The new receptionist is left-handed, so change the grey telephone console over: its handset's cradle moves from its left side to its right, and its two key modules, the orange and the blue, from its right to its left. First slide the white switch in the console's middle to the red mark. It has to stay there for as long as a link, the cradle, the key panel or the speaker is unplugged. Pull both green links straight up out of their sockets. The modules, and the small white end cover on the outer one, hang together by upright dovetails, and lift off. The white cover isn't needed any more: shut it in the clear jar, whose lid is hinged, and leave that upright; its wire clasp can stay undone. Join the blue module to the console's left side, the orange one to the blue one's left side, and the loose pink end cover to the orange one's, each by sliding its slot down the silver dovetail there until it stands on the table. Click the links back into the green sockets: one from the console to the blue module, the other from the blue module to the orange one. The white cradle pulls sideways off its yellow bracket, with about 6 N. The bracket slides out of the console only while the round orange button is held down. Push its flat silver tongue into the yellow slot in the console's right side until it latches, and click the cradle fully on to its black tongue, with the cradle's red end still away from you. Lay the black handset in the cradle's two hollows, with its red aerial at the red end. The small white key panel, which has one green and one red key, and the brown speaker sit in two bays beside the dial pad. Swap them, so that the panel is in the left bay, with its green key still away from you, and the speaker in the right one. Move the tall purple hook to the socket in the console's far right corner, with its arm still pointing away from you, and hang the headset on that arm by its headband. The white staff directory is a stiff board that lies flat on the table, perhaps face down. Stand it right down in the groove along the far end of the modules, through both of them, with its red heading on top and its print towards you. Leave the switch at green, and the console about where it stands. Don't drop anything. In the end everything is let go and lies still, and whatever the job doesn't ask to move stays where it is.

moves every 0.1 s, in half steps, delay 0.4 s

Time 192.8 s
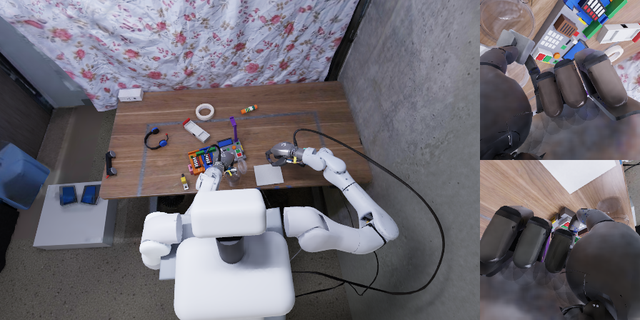C562 R531784399467594489532500405000e614726301 L484788393499600502483498599006e418768288

L498506501
L497512503499502498497
L495514503
L491514504
L496514501
L496518499
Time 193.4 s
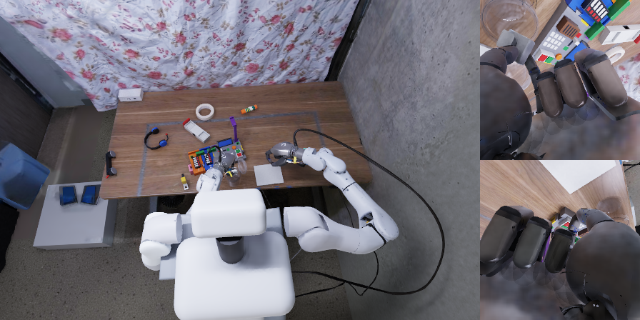C562 R531784399467594489532500405000e614726301 L485789393500600502484498599006e418768287

L496518499
L496514499
L498514500
L498516500
L498518500
